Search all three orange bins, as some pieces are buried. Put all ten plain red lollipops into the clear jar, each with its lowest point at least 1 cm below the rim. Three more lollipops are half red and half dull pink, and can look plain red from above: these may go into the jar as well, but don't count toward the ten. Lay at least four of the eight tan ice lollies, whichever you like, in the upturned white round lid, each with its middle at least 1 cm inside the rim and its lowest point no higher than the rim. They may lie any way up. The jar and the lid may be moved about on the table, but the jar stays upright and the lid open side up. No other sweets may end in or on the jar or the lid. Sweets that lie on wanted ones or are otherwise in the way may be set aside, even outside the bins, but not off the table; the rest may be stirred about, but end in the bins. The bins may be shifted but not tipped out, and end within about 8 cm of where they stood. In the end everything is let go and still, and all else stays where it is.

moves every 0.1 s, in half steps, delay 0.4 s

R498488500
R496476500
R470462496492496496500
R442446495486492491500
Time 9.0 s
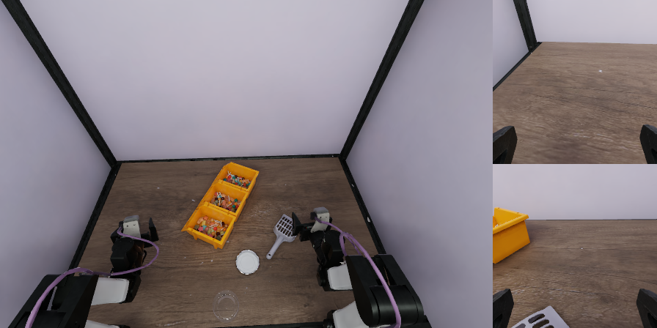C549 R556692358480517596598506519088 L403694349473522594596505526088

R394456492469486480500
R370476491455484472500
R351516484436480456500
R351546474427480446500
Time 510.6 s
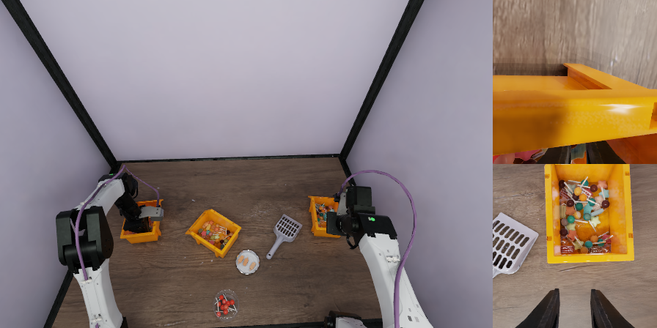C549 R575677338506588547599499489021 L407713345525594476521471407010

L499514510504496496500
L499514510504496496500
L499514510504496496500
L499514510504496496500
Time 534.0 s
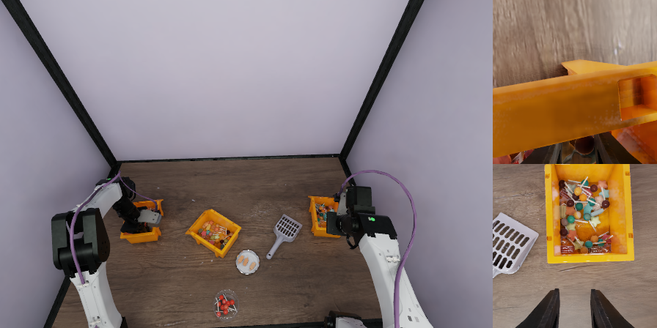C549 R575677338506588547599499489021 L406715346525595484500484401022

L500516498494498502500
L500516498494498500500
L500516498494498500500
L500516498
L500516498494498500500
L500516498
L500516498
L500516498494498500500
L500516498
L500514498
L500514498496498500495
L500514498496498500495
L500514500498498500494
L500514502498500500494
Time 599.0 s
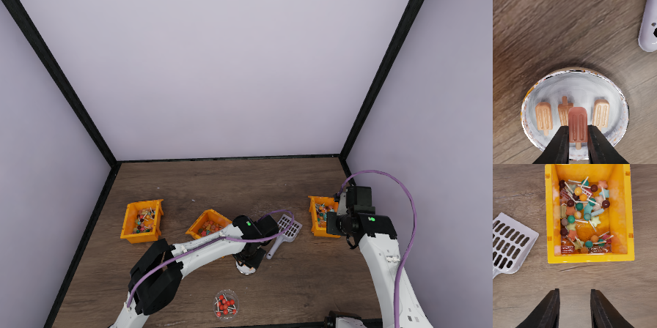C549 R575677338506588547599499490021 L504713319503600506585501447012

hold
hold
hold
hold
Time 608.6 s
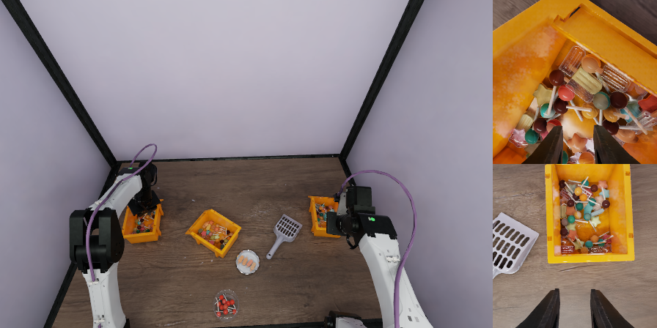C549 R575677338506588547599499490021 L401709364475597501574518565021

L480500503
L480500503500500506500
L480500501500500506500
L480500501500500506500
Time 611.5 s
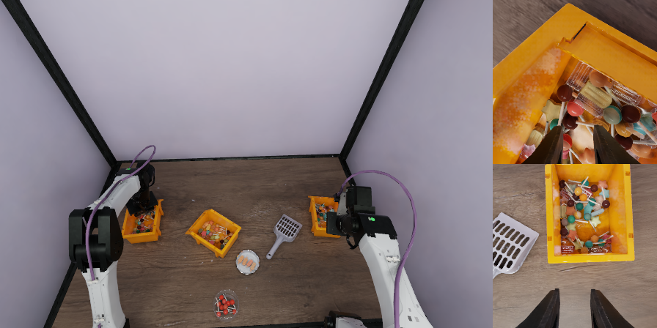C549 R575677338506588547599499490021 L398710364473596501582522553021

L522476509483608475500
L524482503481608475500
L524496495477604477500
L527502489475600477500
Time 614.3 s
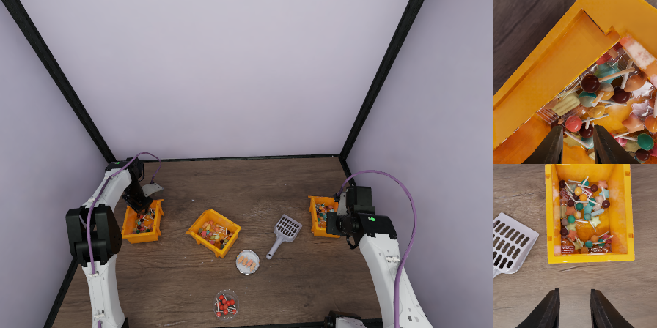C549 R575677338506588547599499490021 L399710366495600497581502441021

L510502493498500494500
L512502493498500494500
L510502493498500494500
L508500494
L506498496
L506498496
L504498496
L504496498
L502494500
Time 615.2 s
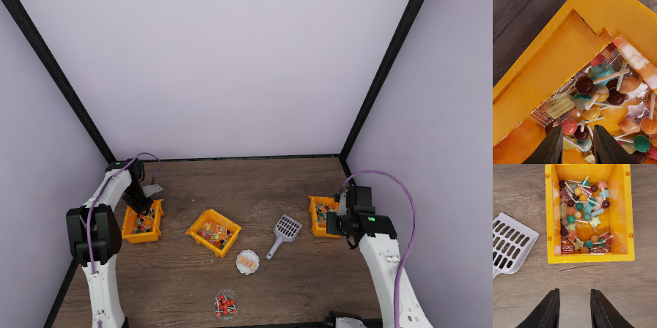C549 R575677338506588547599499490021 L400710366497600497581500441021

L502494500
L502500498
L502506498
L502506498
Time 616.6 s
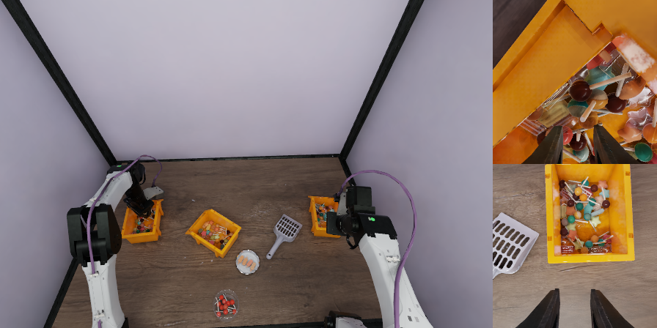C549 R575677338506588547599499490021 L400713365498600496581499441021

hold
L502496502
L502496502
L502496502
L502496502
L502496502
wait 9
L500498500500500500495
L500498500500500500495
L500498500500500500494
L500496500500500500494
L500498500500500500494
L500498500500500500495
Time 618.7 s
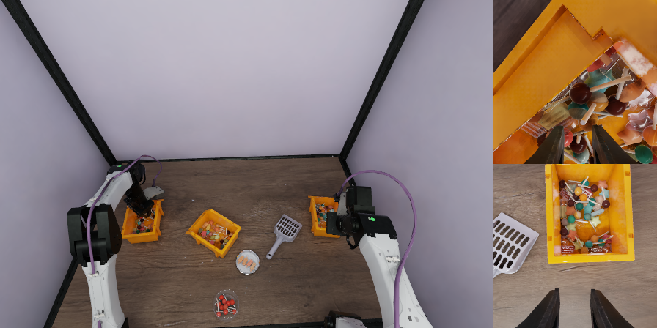C549 R575677338506588547599499490021 L400713365498600496581499441017

L500498500500500500495
L500498500500500500495
L500498500500500500495
hold
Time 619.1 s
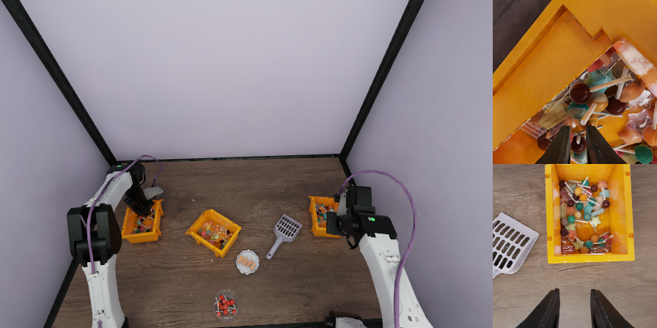C549 R575677338506588547599499490021 L400713365498600496581499441009

hold
hold
L500498500500500500507
hold
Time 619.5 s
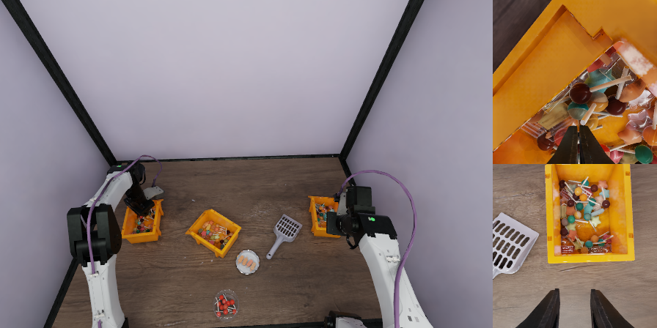C549 R575677338506588547599499490021 L400713365498600496581499441001

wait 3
L502492500
L504486498500498500500
L509472490502484500500
L513460485504468498500
L518456469508442498500
L521456453510422499500
L521474441510410499500
L519490451514404499500
L516512467514418499500
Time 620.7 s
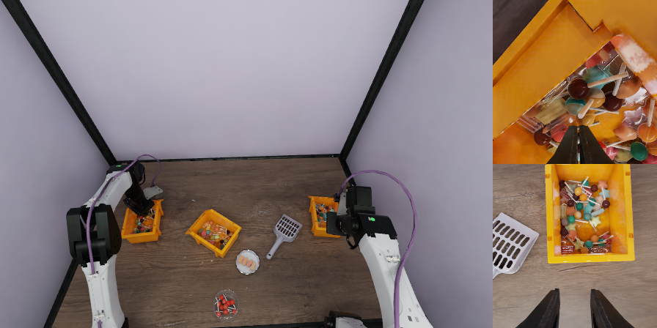C549 R575677338506588547599499490021 L401711364499600496586499449001

L513526481512432501500
L508528500512456501500
L505524510510472501500
L505514514510486501500
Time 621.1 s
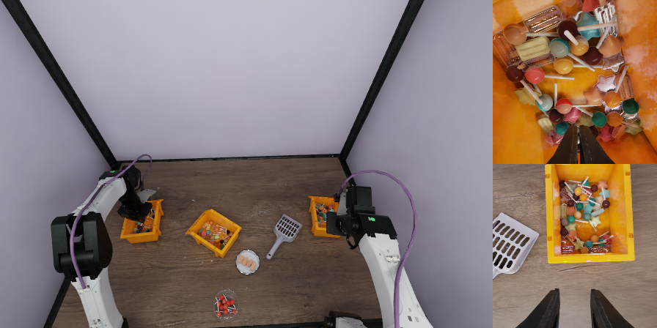C549 R575677338506588547599499490021 L403707352500600497599500486001

L505514512506492500500
L505514510506494500514
L505514510504496500511
L506514508504496500507
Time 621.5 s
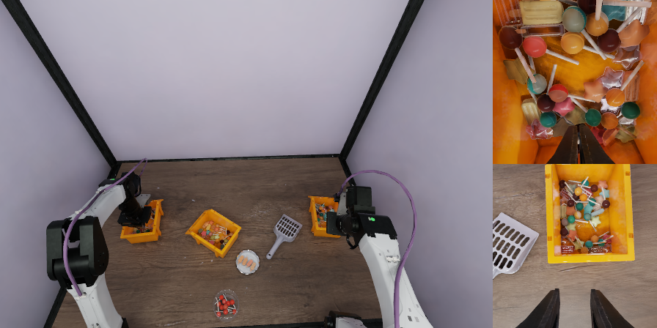C549 R575677338506588547599499490021 L403710350500600499600500503001

L506512504
L506512502
L504512502
L504512500
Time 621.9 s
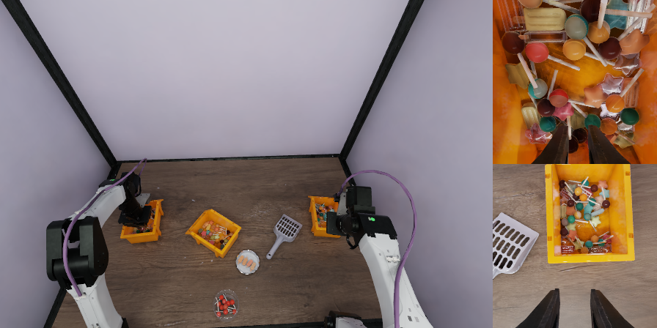C549 R575677338506588547599499490021 L403710351500600501600500504012

L504510500
L504508500
L504508500
L504508498
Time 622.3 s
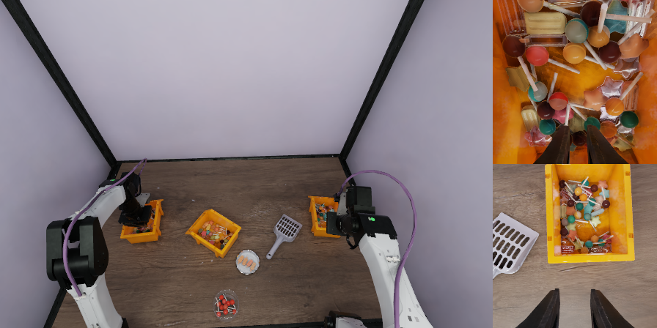C549 R575677338506588547599499490021 L403710352500600502600500505012

L504508498
L506508498
L504508500
L504508500
L504508500
L504508500
L504508500
L504508500
L504506498
L502504500
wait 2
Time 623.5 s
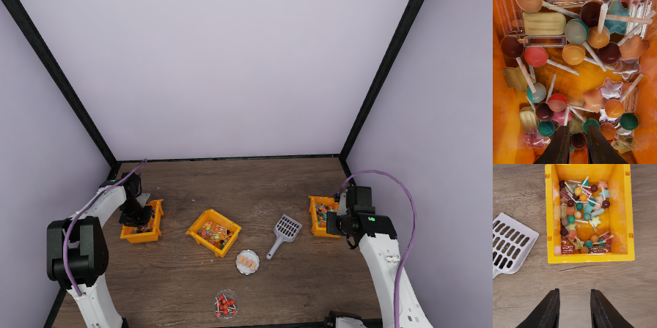C549 R575677338506588547599499490021 L404711352500600502600500506012

hold
L498492502
L496484504500498502500
L494472508502484502495
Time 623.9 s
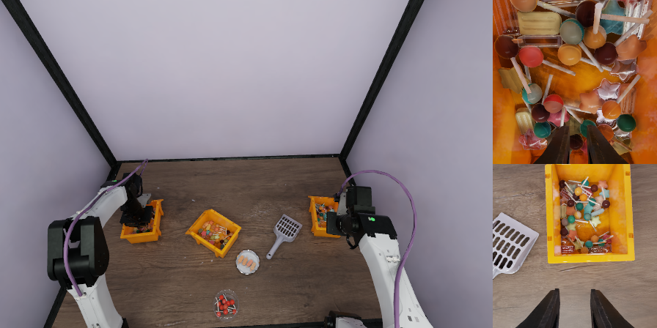C549 R575677338506588547599499490021 L404711352500600502600500506012

L491460516504472504495
L487458521506448506495
L485464523508428506500
L483476521508412508500
L481482519508402508500
L479484523507396510500
L479486525509394511500
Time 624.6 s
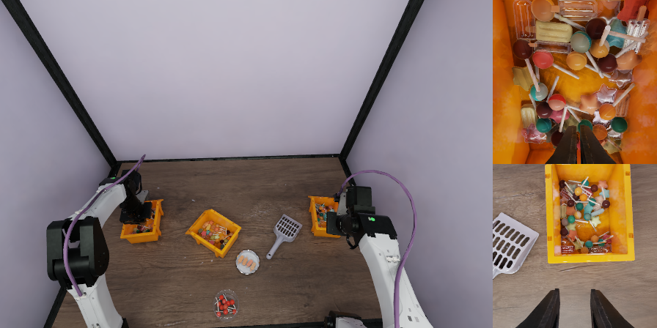C549 R575677338506588547599499490021 L404707355499600505597500523000

L477494525507392512500
L475500521505390514500
L473504523503390516500
L471506522503390520500
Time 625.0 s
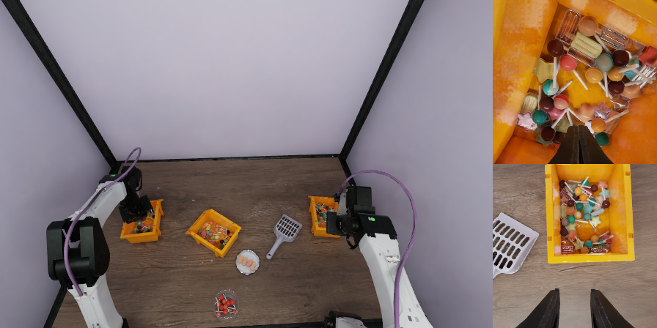C549 R575677338506588547599499490021 L402705358494600508577500564000

L469508518501394522500
L469508514499398522500
L472506506497416520500
L474502499495432518500
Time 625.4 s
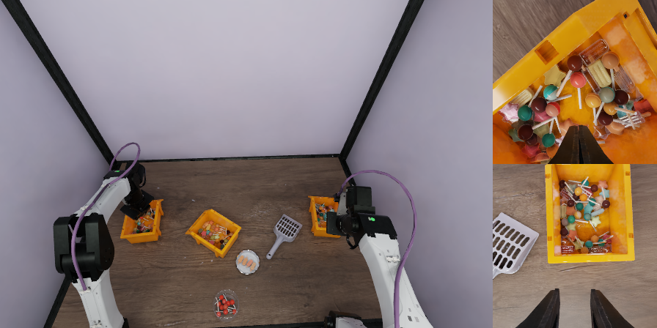C549 R575677338506588547599499490021 L401706362487599505538500593000

L479498489495456516500
L483496487493474512500
L485496487493488510500
L486496491493494510500
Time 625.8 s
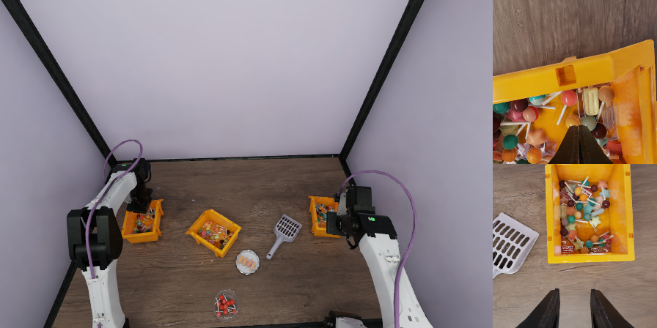C549 R575677338506588547599499490021 L398708366480598499497500600000

L486496493495498510500
L486496495495498510500
L486496495495500510500
L486496495496500508500
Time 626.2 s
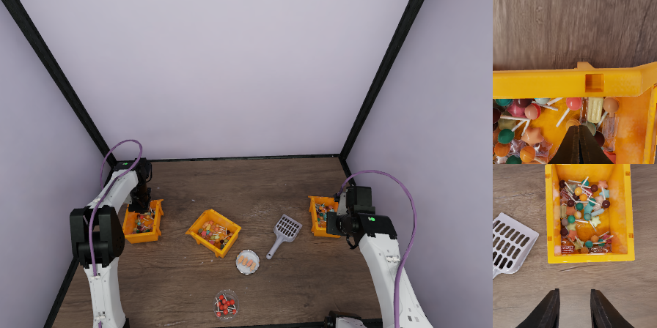C549 R575677338506588547599499490021 L398708365479598496486501599000

L486496495496500508500
L486496495496500508500
L486496495496500508500
L486496495496500508500
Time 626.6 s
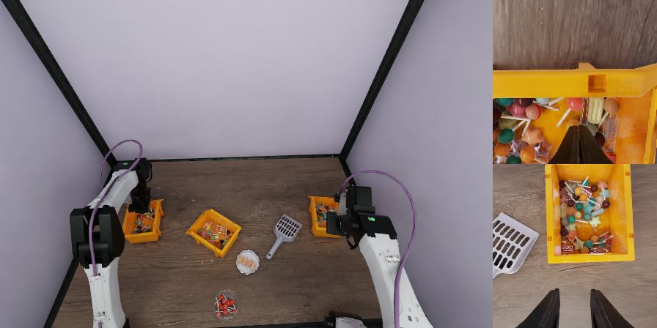C549 R575677338506588547599499490021 L398708365478598496486501599000

L486496495496500508500
L488496495496500508500
L490498497496500506500
L494502498
L496504498
L498502498
hold
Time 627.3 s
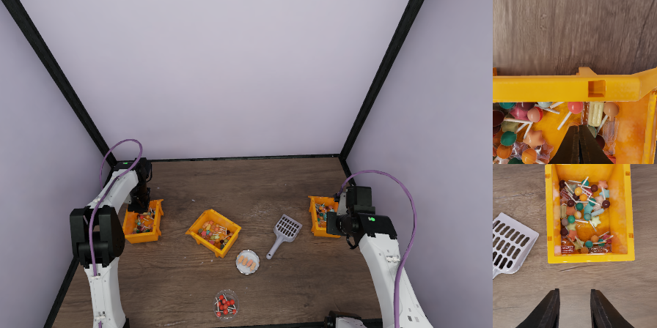C549 R575677338506588547599499490021 L397707365476597495486501599000

hold
hold
hold
L496512500
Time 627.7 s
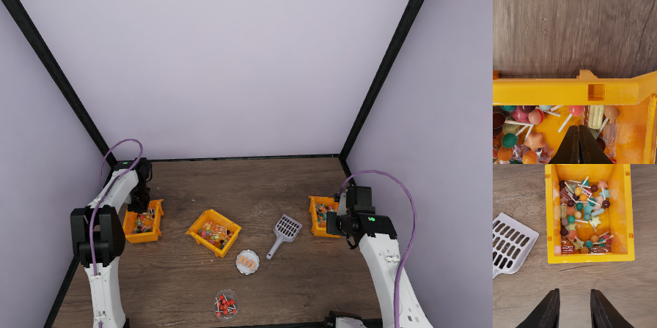C549 R575677338506588547599499490021 L397707365475597495486502599000

L496520500
L496526500
L498530500
L500528500
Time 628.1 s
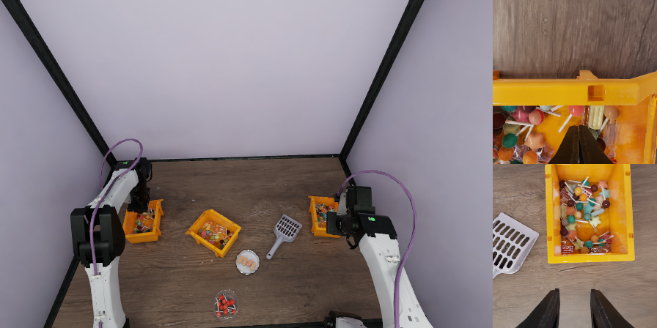C549 R575677338506588547599499490021 L396707365475597494486502599000

L500528498
L500528498
L500528496
L500528496
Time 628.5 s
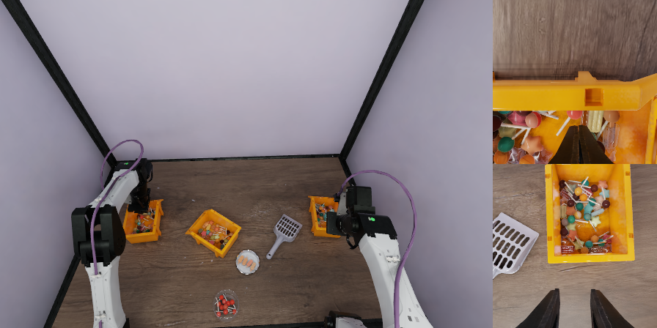C549 R575677338506588547599499490021 L396709365475597494486502599000

L500526498
L500526498498500498500
L500522496
L500520494
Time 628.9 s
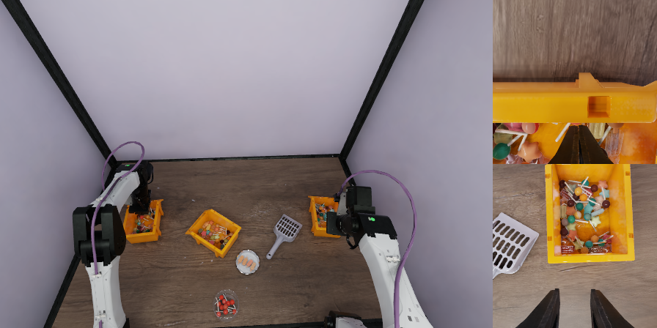C549 R575677338506588547599499490021 L396711365475597494486502599000

L502516496
L502512496
L502512496
L502512496
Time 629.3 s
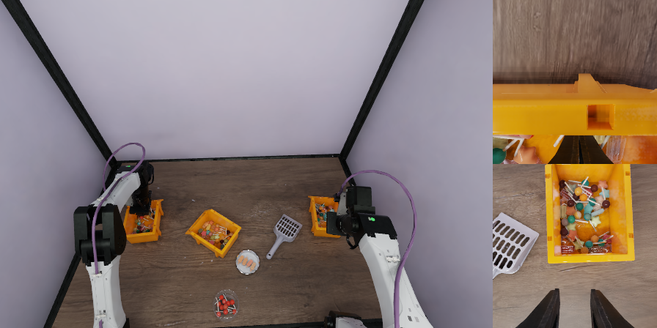C549 R575677338506588547599499490021 L396713365475597494486503599000

L502512496
L502512496
L504512496
L502508498
L502506498
L502506498
L504506498
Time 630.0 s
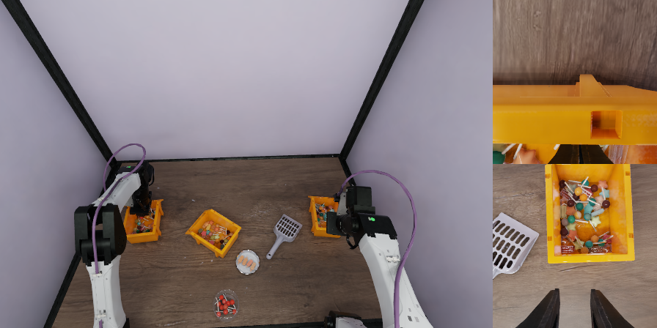C549 R575677338506588547599499490021 L396714365475597493486503599000

L502504498
L502504498
L502506498
L502506498
L502506498
L502504498
L502504498
L504504494
L507502488
L511502483
L511502477
L511502477
L509502474494500498500
L512502473494500498500
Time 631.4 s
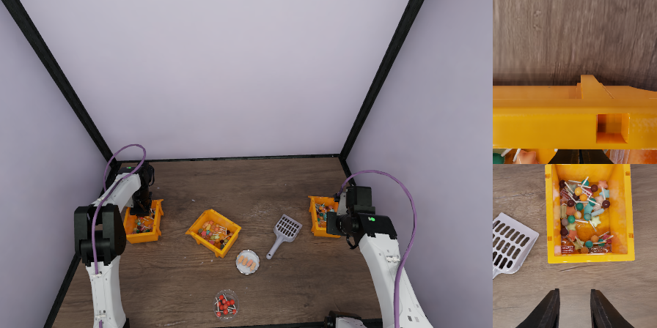C549 R575677338506588547599499490021 L396714365474596495486502599000

L514502469494500498500
L516502467492498496500
L514502471492498496500
L511502477492498494500
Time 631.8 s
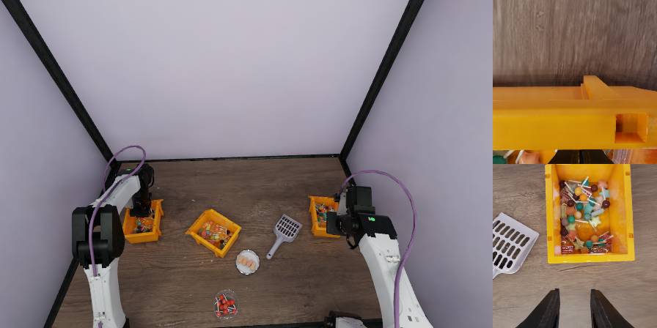C549 R575677338506588547599499490021 L396714364473596497486500599000

L511502479492498494500
L511502479492500494500
L511502479492500494500
L511502479492500494500
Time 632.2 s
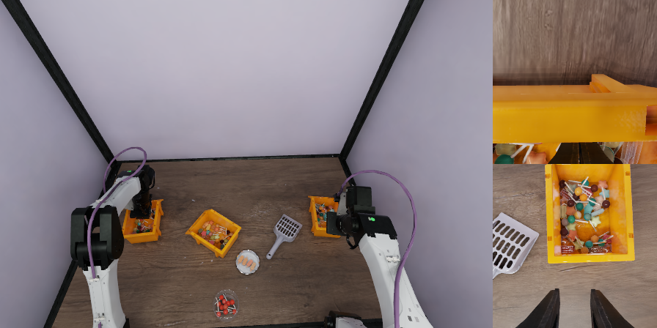C549 R575677338506588547599499490021 L397714362473596496486500599000

L511502479492500494500
L511502479492500494500
L511502477492498494500
L513502475492498494500
L514502473492500494500
L514502473492500494500
L514502473492500494500
L513502477492500494500
L513502477492500494500
L513502477492500494500
L513502477492500494500
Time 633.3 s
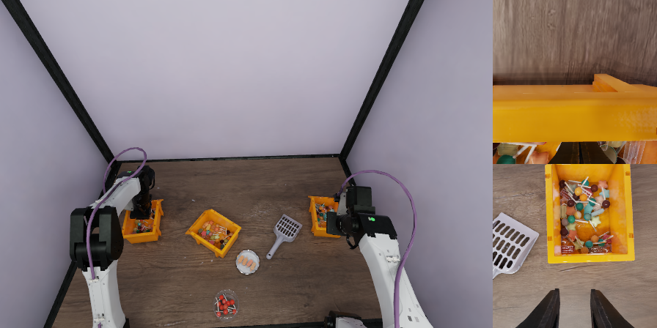C549 R575677338506588547599499490021 L397714362473596497486499599000

L513502477492500494500
L513502477490500493500
L511502477490500493500
L507490486492500496500
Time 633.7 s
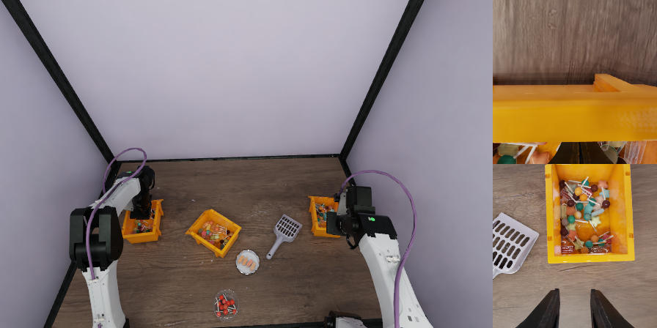C549 R575677338506588547599499490021 L397714362473596497486499599000

L500478496492500496500
L502466498492500496500
L506454502494500496500
L508456502498500496520
L508460498498500496520
L508472496496500496514
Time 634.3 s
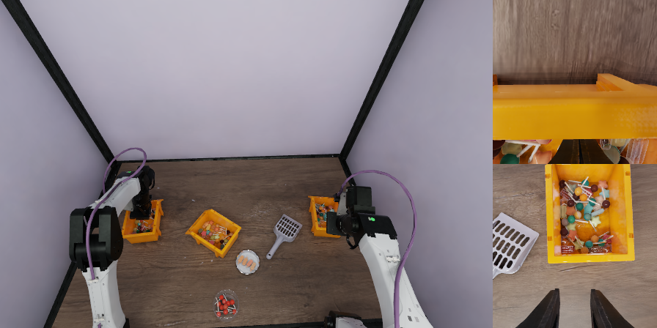C549 R575677338506588547599499490021 L397713362473596495486501599000

L508476498
L508480502
L506486500
L506490500
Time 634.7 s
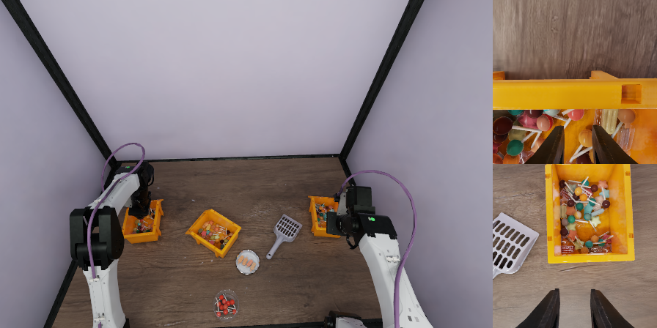C549 R575677338506588547599499490021 L397709362473596494486502599019

L506490502
L506490504
L506490504
L506488504
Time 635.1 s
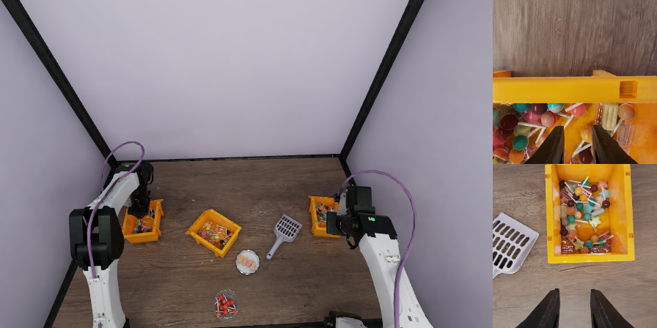C549 R575677338506588547599499490021 L397708362473596494486503599019

L508488504
L508488504
L506488504
L506488504
L506488504
L508488504
L506488504
L506488504
L504490502
L504492500
L504492500
L504492500
L504492502
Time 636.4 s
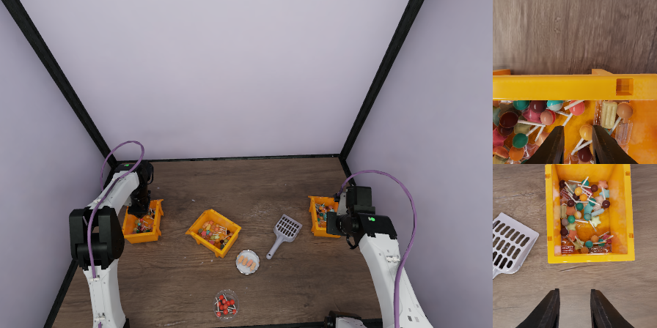C549 R575677338506588547599499490021 L397707362474596494486503599019

L504492502
L504494502
L502496500
L502496500
L502496500
L502502500500500500495
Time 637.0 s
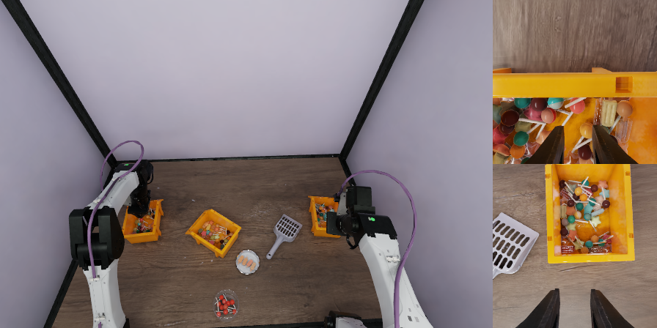C549 R575677338506588547599499490021 L398707362474596494486503599019

L500508498500500500495
L496516498500500498494
L494524498500500500494
L496530498500500500495
L496530498502500500495
L496524500502500500495
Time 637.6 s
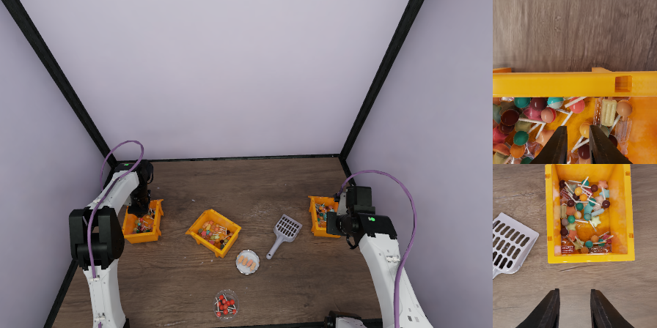C549 R575677338506588547599499490021 L398707362474596494486503599014

L496520502502500500495
L496514504
L498516502
L498520500
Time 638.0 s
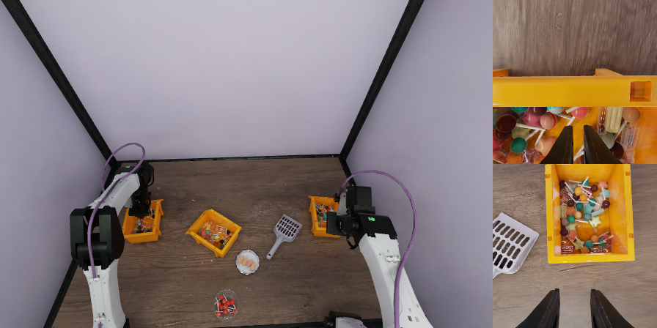C549 R575677338506588547599499490021 L398711361474596493486503599002

L498520498498500498500
L498518498
L498516498
L498514498
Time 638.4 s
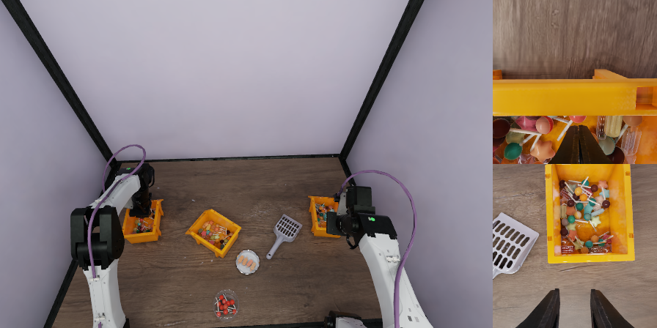C549 R575677338506588547599499490021 L398712362474596494486502599000

L498512498
L498512496
L498512496
L498512496
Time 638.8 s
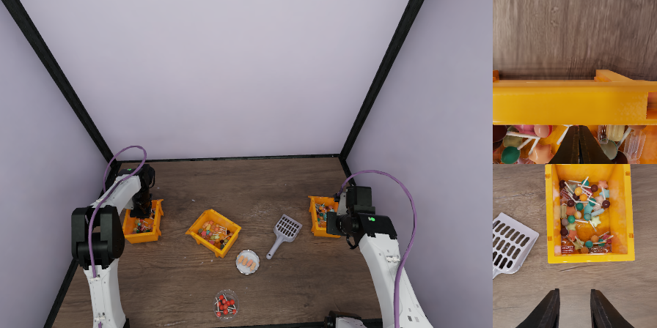C549 R575677338506588547599499490021 L398713362474596494486502599000

L498510496
L498510496
L498510496
L498510496
L498510496
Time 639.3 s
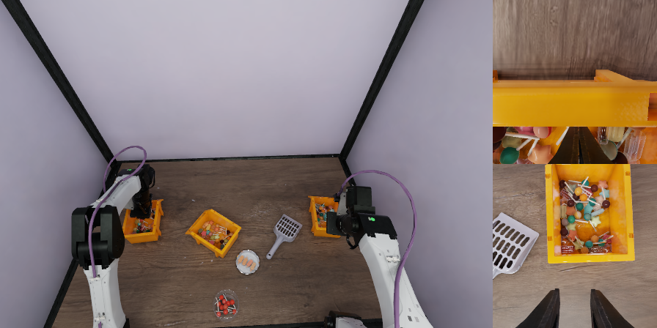C549 R575677338506588547599499490021 L398713362474596494486502599000

L498510496
L498508498
L498504500
L496502500
L496502500
L496502500
L496502500
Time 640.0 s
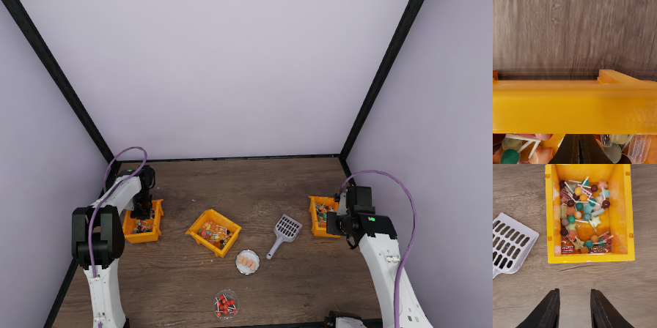C549 R575677338506588547599499490021 L398714361475597494486503599000

L496502498
L496502500
L496502498
L496502498
L496502498
L496502498
L496502498
L496502498
L496504498
L498504498
L498504498
L498504498
L498504498
L498504498
L498504498
L498504498
L498504498
L498504498
L498504498
L502504498
L508502498
L512502501
L516502501
L520502501
L524502501
L524502501
L524502501
L522500501
L518496501
L516494503
L514494501
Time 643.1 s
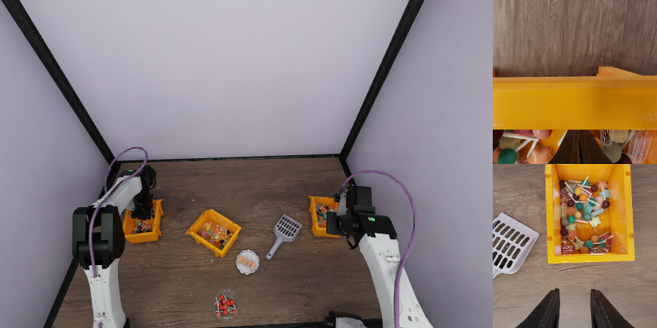C549 R575677338506588547599499490021 L399715362475597493486503599000

L514494501
L514494501
L514494501
L514494501
L512494501
L508494500
L502494500
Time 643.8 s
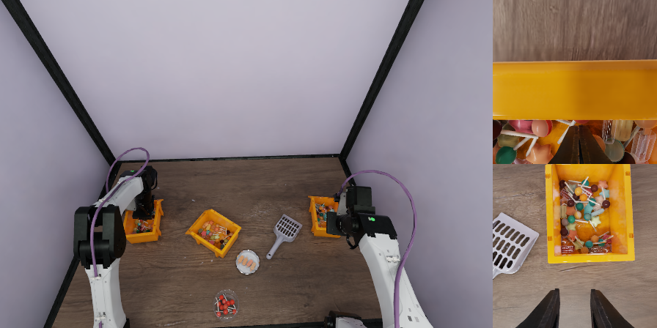C549 R575677338506588547599499490021 L399715362475597493486503599000

L500494502
L500494502
L500494502
L500494504
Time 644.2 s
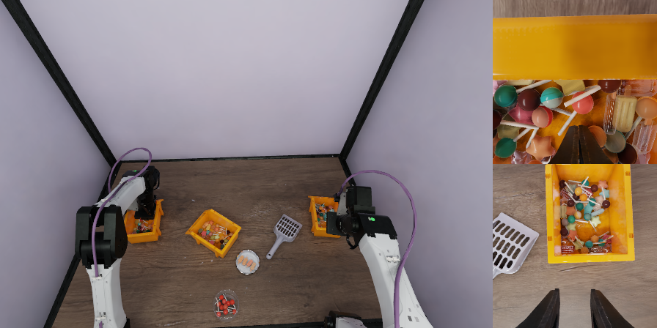C549 R575677338506588547599499490021 L401715362475597493486503599000

L500494504
L500494504
L500494504
L500494504
L500494504
L500494506
L500494506
L500496506
L500498504
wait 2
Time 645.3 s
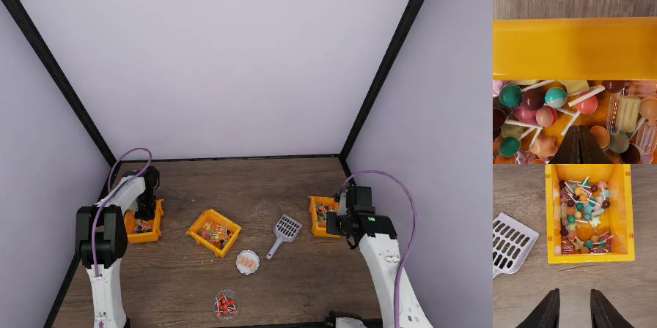C549 R575677338506588547599499490021 L401715361475597493485504599000

L496496498502500494500
L496492492505500490500
L495492488505500482500
L493492484505502478500
L491490489507502482500
L488490493509502488500
L492496498506502494500
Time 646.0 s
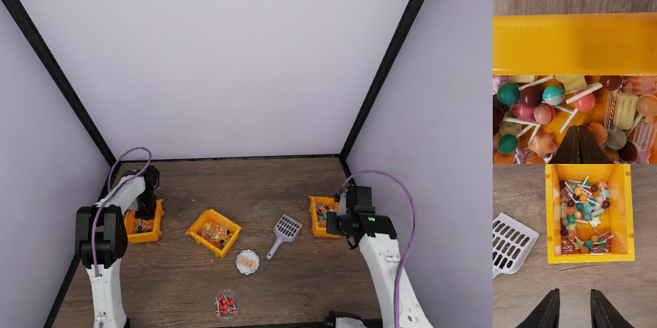C549 R575677338506588547599499490021 L402715361478597492485505599000

L492500498506502496500
L492502498504502496500
L492504498
L492504498
